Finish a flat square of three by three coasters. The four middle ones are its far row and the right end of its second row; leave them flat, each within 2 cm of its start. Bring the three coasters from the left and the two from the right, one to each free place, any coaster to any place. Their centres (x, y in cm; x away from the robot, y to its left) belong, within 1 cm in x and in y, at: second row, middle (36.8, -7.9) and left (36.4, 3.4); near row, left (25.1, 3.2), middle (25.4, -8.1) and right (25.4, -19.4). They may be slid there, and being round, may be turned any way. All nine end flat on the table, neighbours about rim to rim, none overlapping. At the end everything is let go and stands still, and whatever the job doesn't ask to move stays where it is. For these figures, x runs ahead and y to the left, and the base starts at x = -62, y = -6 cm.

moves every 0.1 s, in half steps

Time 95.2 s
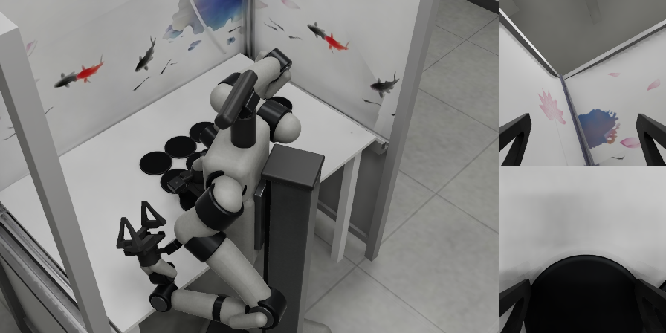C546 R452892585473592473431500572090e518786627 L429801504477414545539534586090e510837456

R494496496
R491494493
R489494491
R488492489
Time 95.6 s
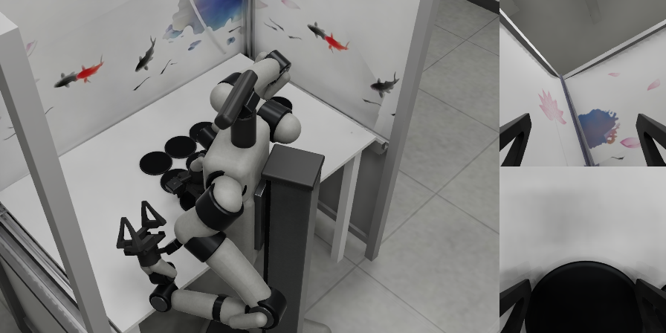C546 R451891583473593474431501572090e517787627 L429801504477414545539534586090e510837456

R491492493e485494501
R495494498e487490500
R492498507
R488498513
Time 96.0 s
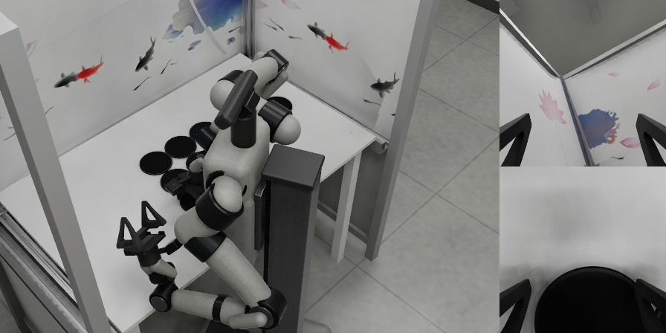C546 R451890581475593473431502572090e516787627 L429801504477414545539534586090e510837456

R492500507
R494500508
R494500508
R498500505
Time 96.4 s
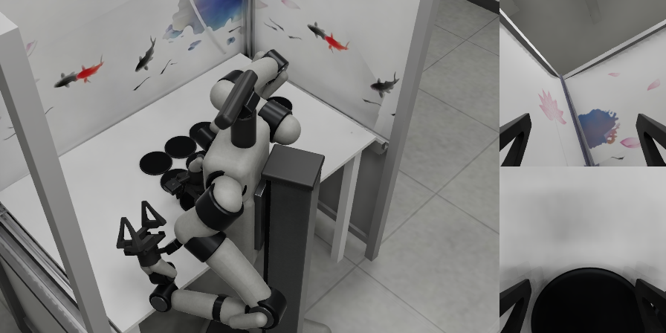C546 R450890582474593474431501573090e516787627 L429801504477414545539534586090e510837456

hold
hold
hold
R492484494510500492500
R485468488519500483500
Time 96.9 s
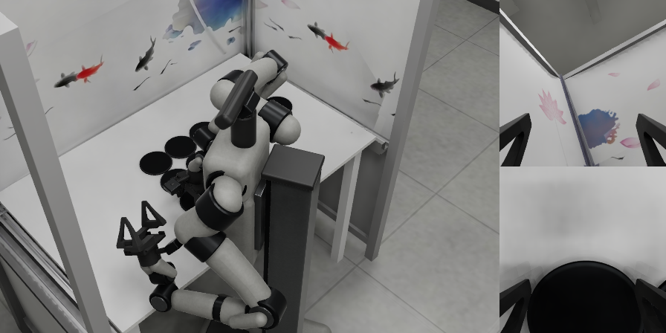C546 R450890584478595480432500574090e514788627 L429801504477414545539534585090e510837456

R483450481521498480500
R488446483519496481500
R498468494511498488500e470494498
R499486492e483490500
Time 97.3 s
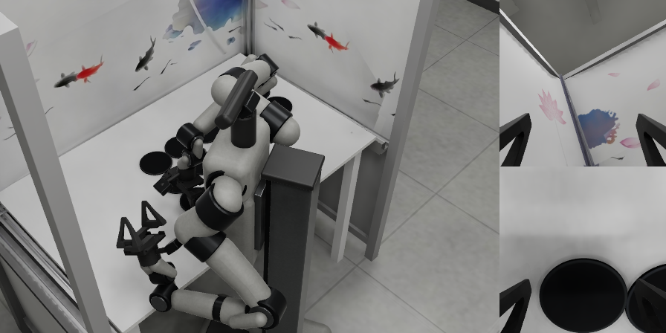C546 R448882581488599489432500573090e508790626 L429801504477414545539534585090e510837456

hold
hold
hold
R485500488
R471500476499500503500
